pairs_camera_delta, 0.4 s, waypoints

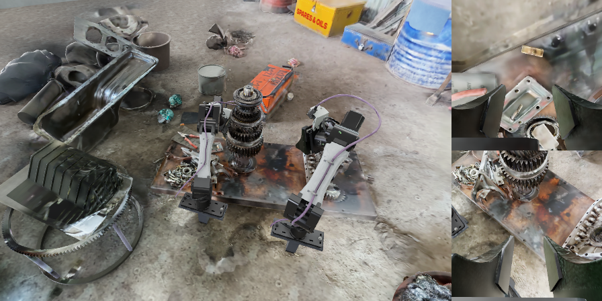R 288 -29 939, -46 -23 86, 86 -37 37, 41. L -32 -103 1537, 22 38 90, 86 36 -36, 66. Camera 1095, 1 -70 -72

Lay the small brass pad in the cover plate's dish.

R: position x=+0 y=+0 z=+0 grip=+1 | L: position x=+24 y=-21 z=+12 rotation rx=+5.6 ry=+10.1 rz=+4.6 grip=+1
